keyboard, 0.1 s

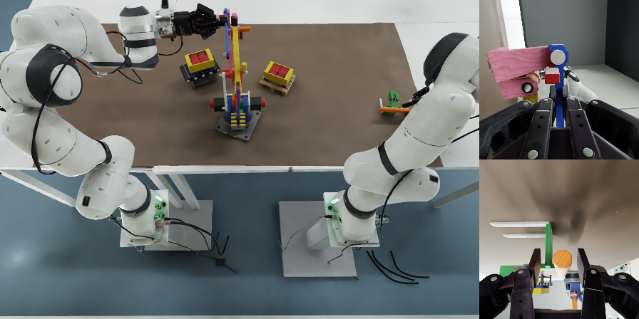R 656 924 645, -71 70 8, -11 -1 -99, 43. L -62 641 814, 100 -2 3, -2 -100 -6, 10. Camera 982, -2 91 42, 100 2 0

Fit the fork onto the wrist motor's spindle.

L> x10
